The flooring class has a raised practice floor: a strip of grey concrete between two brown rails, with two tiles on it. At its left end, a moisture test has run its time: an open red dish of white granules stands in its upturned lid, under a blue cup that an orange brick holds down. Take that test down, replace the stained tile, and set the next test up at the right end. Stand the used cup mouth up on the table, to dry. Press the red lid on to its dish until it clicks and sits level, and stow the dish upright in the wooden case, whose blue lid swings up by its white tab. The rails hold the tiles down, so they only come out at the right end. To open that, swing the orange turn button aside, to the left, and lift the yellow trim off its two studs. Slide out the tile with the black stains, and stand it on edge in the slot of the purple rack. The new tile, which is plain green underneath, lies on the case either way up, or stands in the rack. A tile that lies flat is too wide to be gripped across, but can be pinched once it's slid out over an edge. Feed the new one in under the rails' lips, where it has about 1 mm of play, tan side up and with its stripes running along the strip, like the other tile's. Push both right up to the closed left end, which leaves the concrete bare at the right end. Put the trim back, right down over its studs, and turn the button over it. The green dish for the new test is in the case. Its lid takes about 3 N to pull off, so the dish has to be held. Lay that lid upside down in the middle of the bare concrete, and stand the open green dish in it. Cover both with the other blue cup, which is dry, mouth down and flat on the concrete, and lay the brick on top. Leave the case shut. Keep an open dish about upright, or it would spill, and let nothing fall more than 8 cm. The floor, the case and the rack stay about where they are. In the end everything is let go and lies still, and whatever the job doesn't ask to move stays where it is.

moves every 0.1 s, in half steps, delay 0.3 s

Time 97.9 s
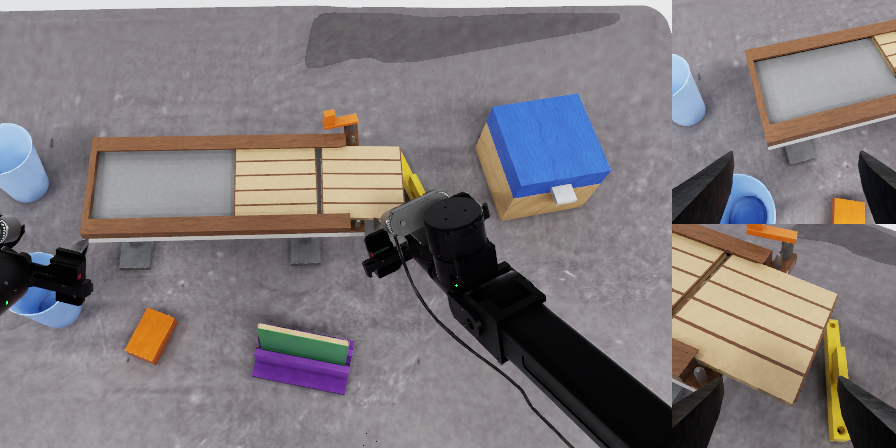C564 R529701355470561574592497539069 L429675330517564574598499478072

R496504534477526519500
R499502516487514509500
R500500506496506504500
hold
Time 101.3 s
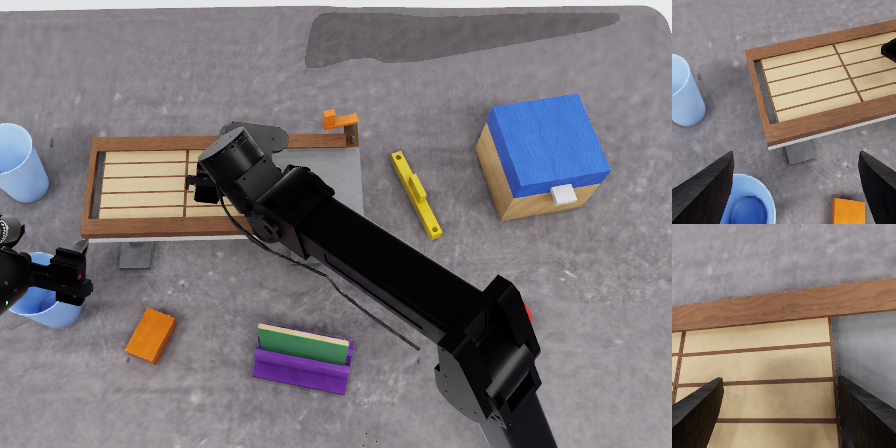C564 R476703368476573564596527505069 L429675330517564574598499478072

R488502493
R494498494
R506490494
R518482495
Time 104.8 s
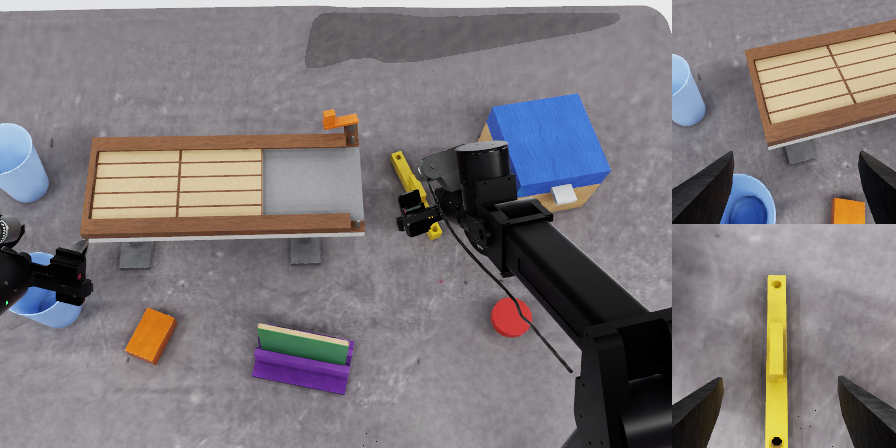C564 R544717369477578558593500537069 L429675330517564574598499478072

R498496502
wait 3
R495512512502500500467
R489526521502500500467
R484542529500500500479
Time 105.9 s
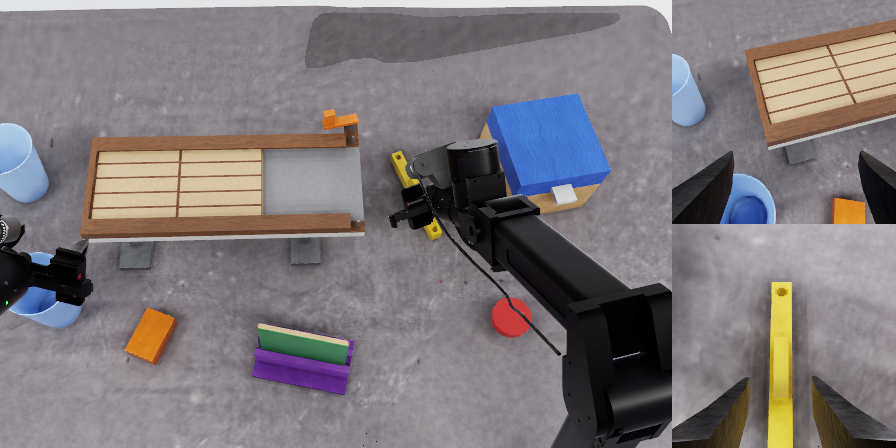C564 R541722374475577559592501538037 L429675330517564574598499478072

R498506504
hold
hold
hold
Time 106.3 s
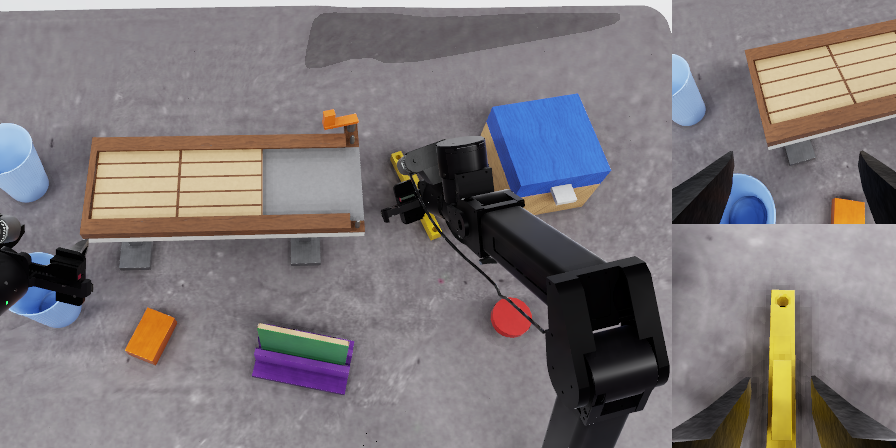C564 R540726378475577559592501539036 L429675330517564574598499478072

hold
hold
hold
R502502500500500500464
R500502500500500500464
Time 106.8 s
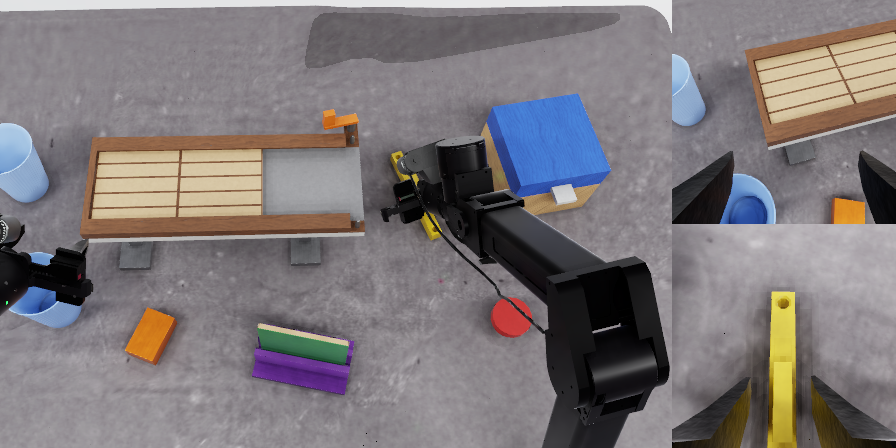C564 R539726378475577559592501539036 L429675330517564574598499478072

R500500500500500500478
R500500500500500500491
R500500500500500500491
R500500500500500500491
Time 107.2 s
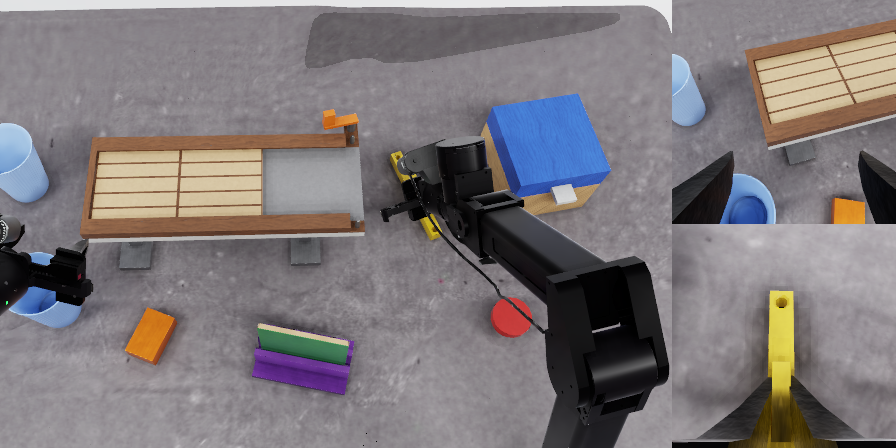C564 R540727378475577559592501538010 L429675330517564574598499478072

R500480498
R498458498
R479424485500520500491
R457400475502540502491
R436392460502548502491
R437398452500550504491
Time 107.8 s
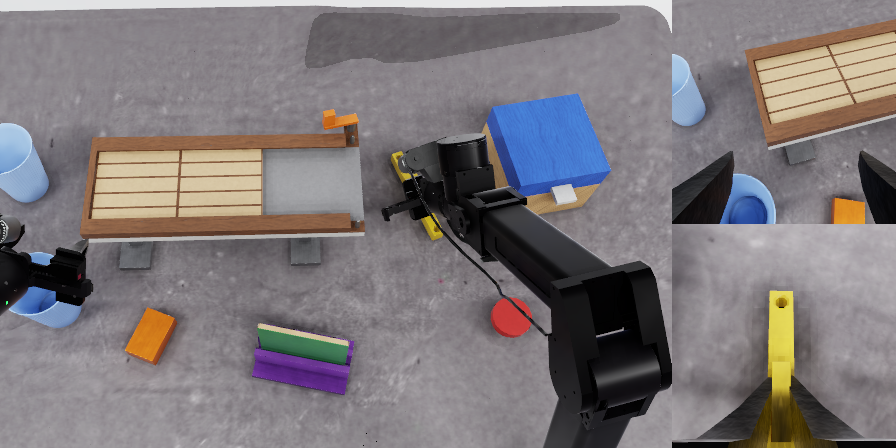C564 R539723377476577559593501537010 L429675330517564574598499478072

R447412453500536502491
R457422457500522500491
R474442470500514500491
R483456481500510500491
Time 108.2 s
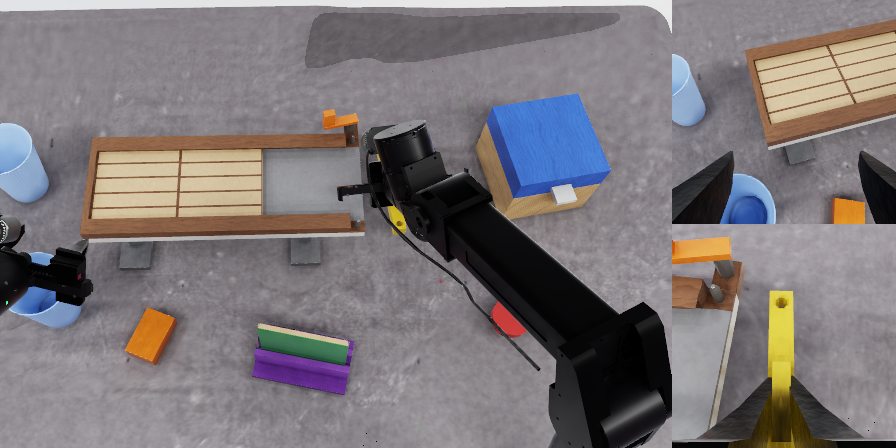C564 R526704370491576564599501513010 L429675330517564574598499478072

R496476492500506498491
R502488498
R506496500
R504494502
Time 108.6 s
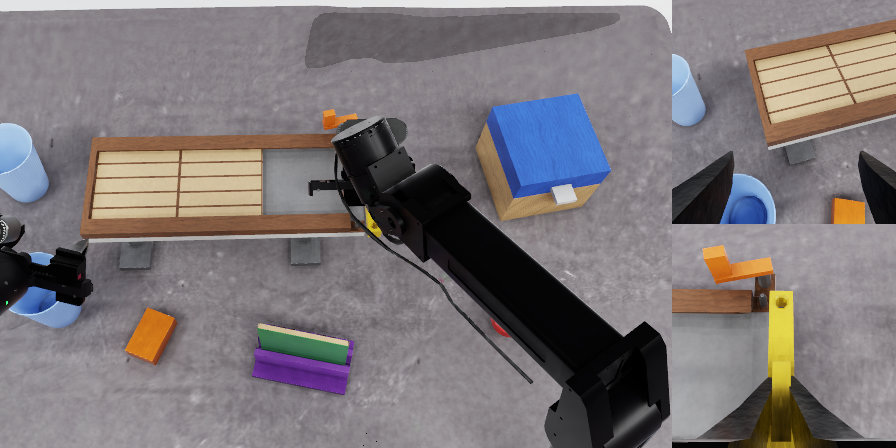C564 R519694365495577564600502506010 L429675330517564574598499478072

R504492502
R504492502
R502494502
R500496500
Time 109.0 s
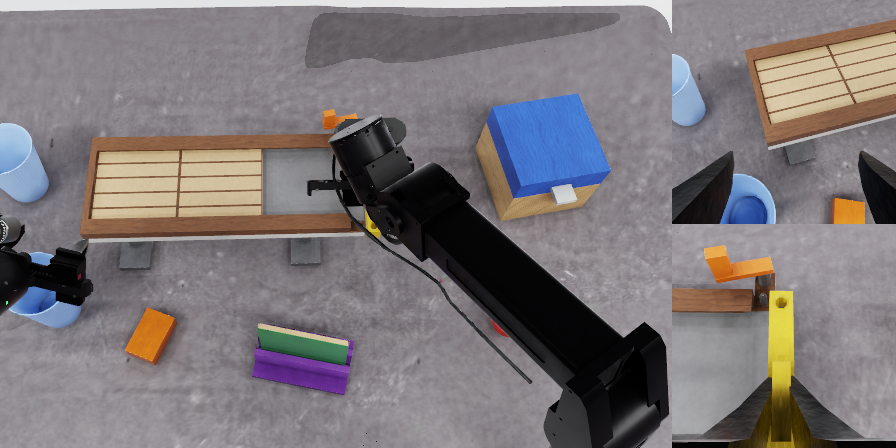C564 R520694365496577564600501506010 L429675330517564574598499478072

hold
hold
hold
hold
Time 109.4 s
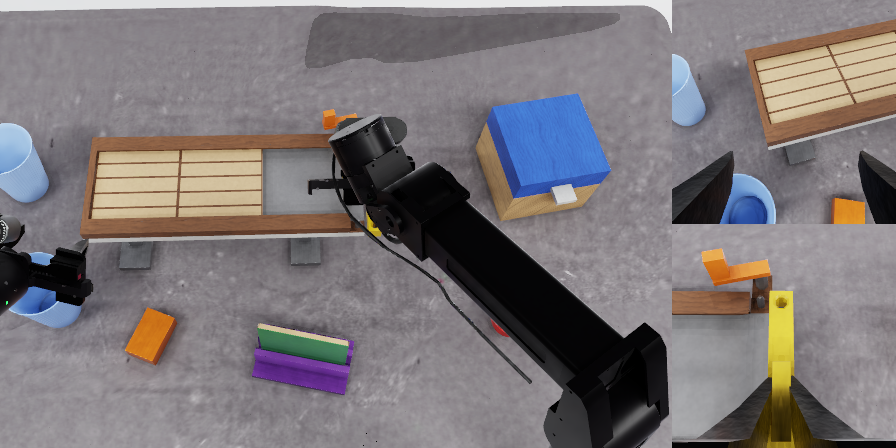C564 R520694365497577564600500505010 L429675330517564574598499478072

R487500513
R472504526
R472518526
R481530519
R491530511
R494528508
R498530502
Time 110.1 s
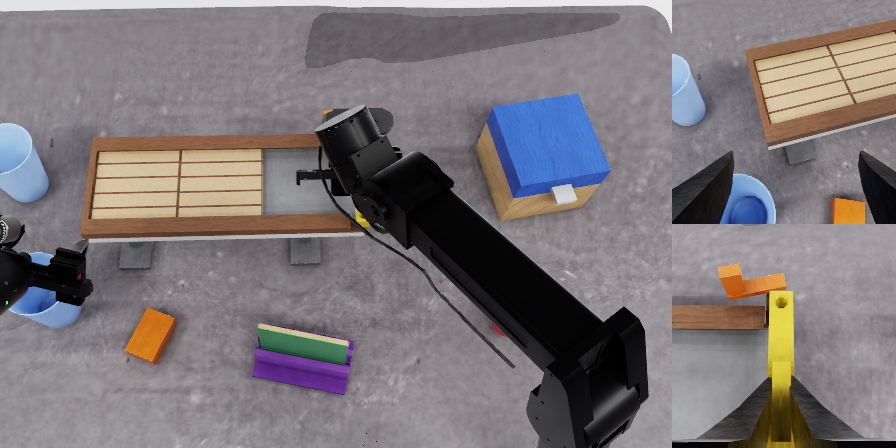C564 R516695369496577564600500505010 L429675330517564574598499478072

R498532500
R498524500
R500516498
R500510498
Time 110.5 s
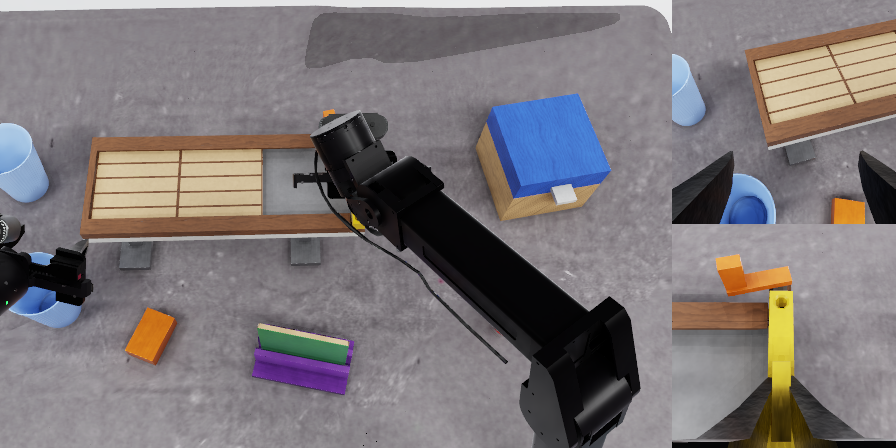C564 R515699370496576565600501505010 L429675330517564574598499478072

R500510498
R500510498
R500510498
R500508498
R500506498
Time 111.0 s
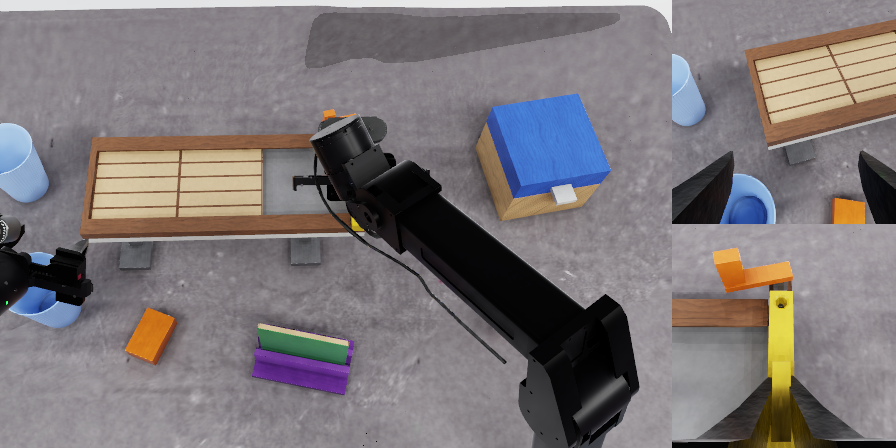C564 R515700370496576565600501505010 L429675330517564574598499478072

R500506498
R500504498
hold
R500502498500500500524
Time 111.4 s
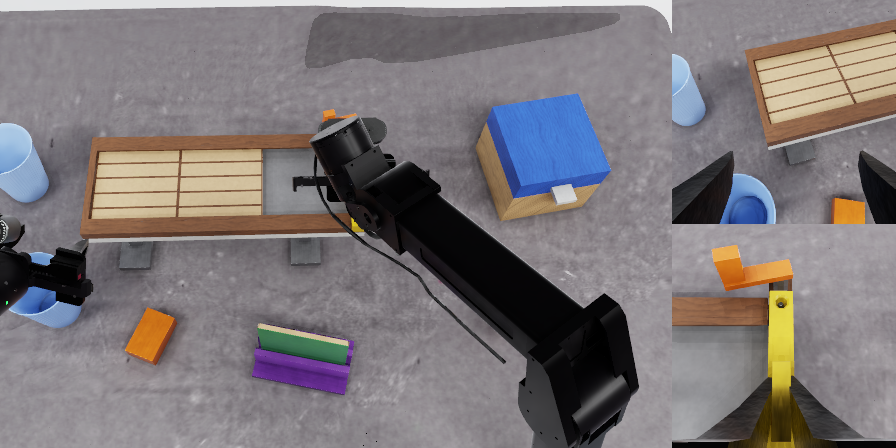C564 R515701370497576565600501505010 L429675330517564574598499478072

R500502500500500500525
R500500500500500500519
R498496502
R498496502
R498496502
hold
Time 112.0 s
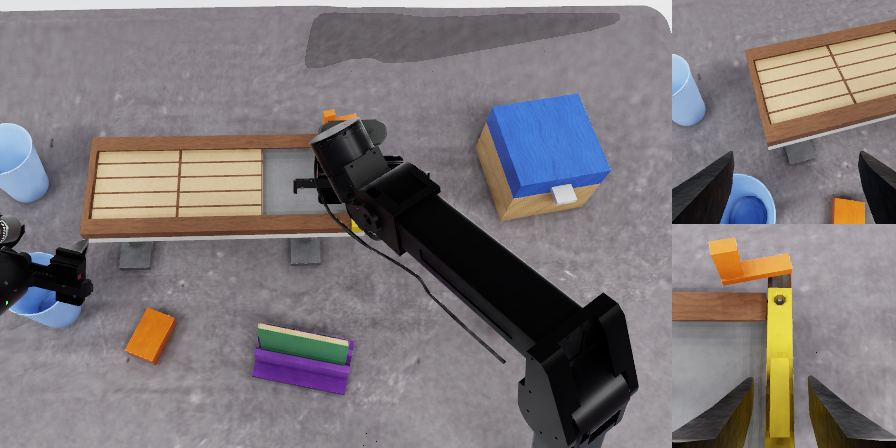C564 R515702369497577564600500505033 L429675330517564574598499478072

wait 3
R500478504502504500500
R498456506
R487450541518526499500
R480460573530546498500
R476482591537558492500
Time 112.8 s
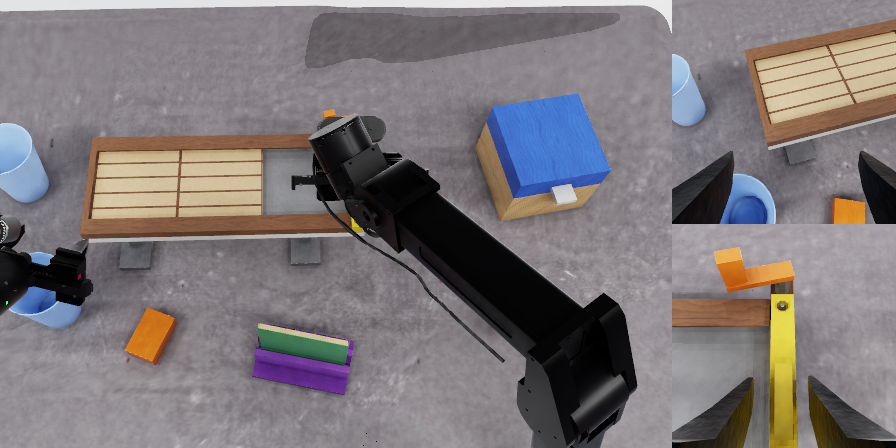C564 R514699370496576565600501504033 L429675330517564574598499478072

R480486593539562490500
R492510568531548490500
R502536538519532491500
R517538509508516494500
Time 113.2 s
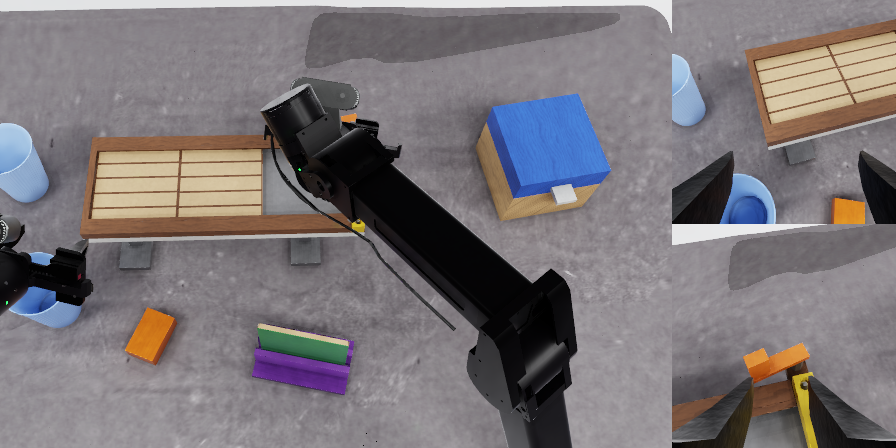C564 R508692385516562577598502478033 L429675330517564574598499478072

R529528492504508496500
R534510472
R538494460
R553494459
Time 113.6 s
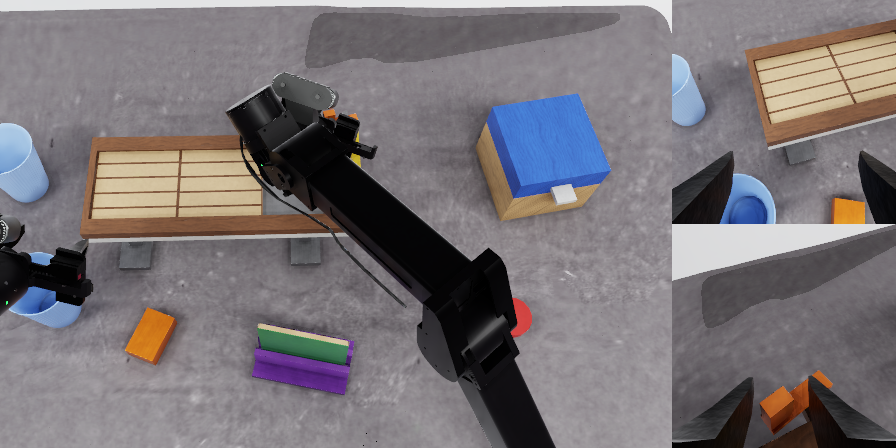C564 R508698391532553579593500462033 L429675330517564574598499478072

R560494468502506498500
R561494480500508492500
R571496486499512484500
R569498492499514480500
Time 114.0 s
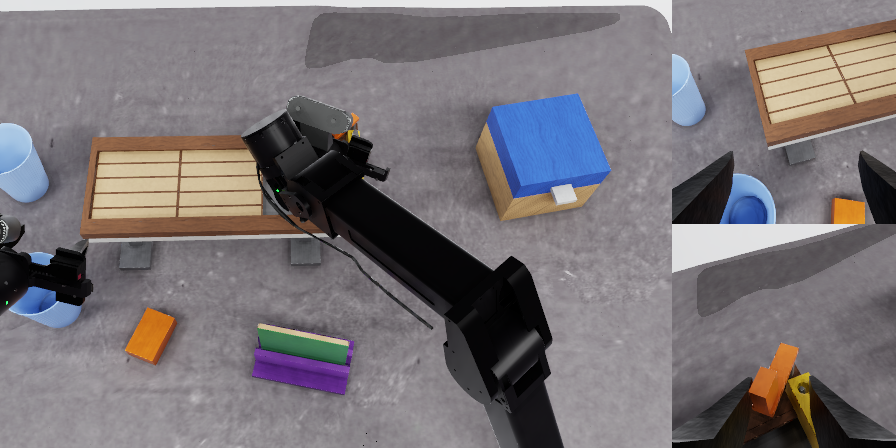C564 R511699385527553581593506465034 L429675330517564574598499478072

R568498496497516478500
R553480493497518476500
R537464488497518476500
R535454482501518478500
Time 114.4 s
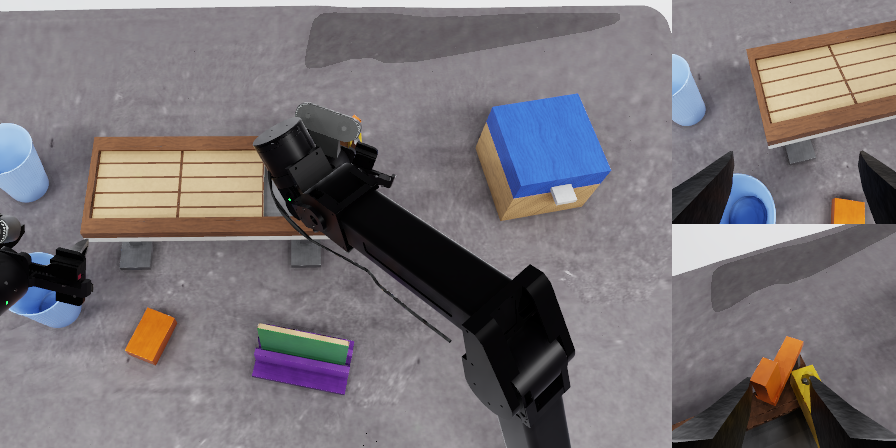C564 R510698383521553582594511468035 L429675330517564574598499478072

R533448480505518482500
R521470487502510492500
R508488492
R506498496
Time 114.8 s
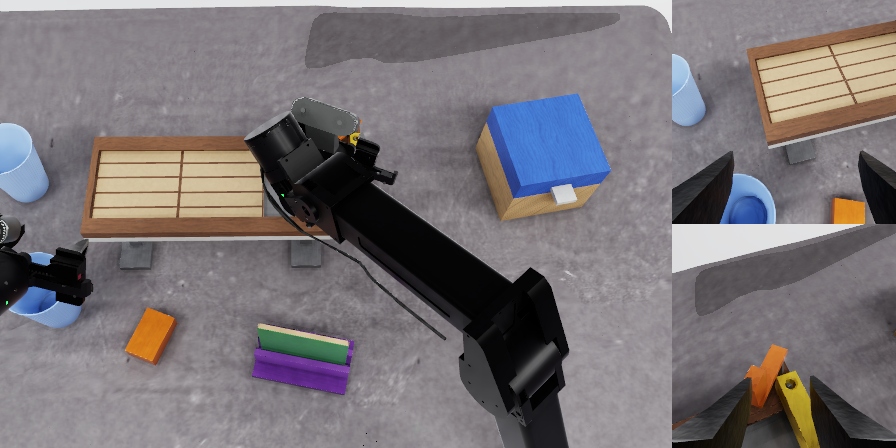C564 R513693381530553579593502463035 L429675330517565574598499478072

R506498496
R506498496
R506498498
hold
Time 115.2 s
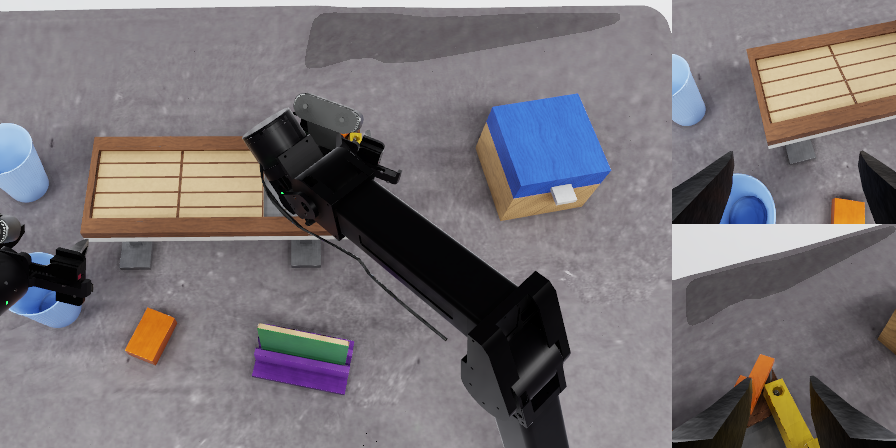C564 R514691380533552579592501461035 L429675330517565574598499478072

hold
hold
hold
R487506509
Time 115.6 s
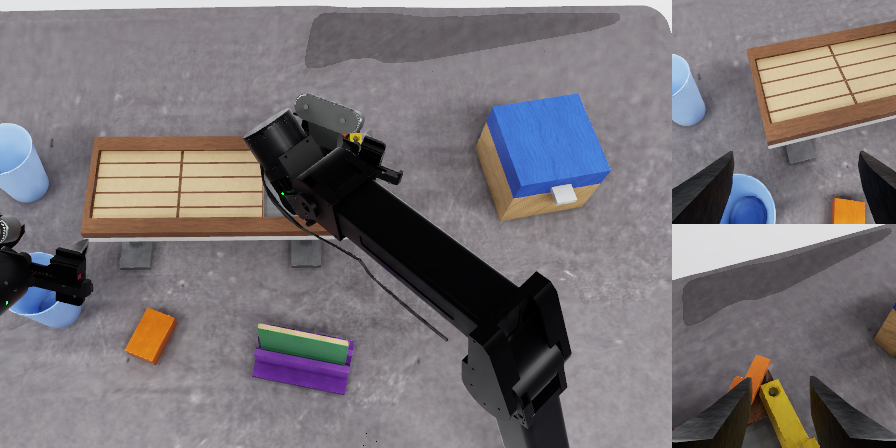C564 R515690379534552579592501460035 L429675330517565574598499478072

R475510519
R466520524
R466528524
R483532521
R497536518
R495528520
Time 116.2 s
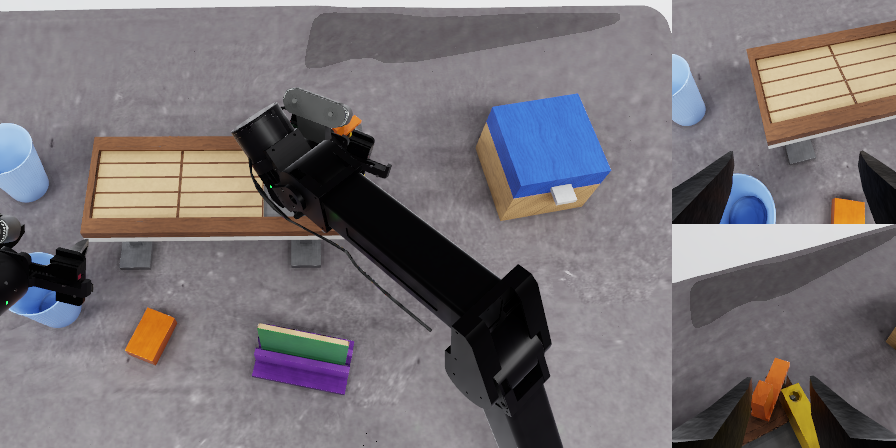C564 R512692382534551579592501460035 L429675330517565574598499478072

R485524521
R479514521
R479508519
R485506509
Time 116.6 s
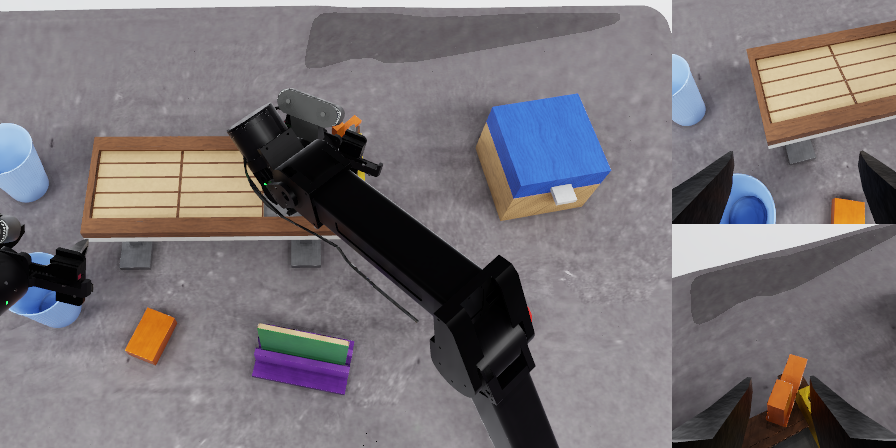C564 R509697386535551579591501460035 L429675330517565574598499478072

R492508504
R492508502
R492506502
R494506502
